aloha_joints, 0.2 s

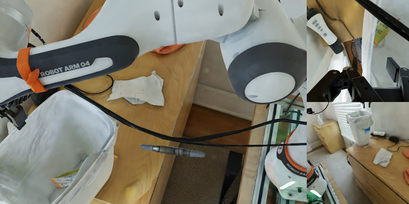R joints 8 32 14 -65 -4 94 -55, 667 213 337, -6 2 -100, -96 28 7, 50. Camera 275 439 991, 15 -47 -87, -95 -31 0
[0.136, 0.555, 0.237, -1.139, -0.076, 1.638, -0.952, 0.57]

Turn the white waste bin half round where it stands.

[0.133, 0.547, 0.237, -1.179, -0.075, 1.671, -0.951, 0.56]
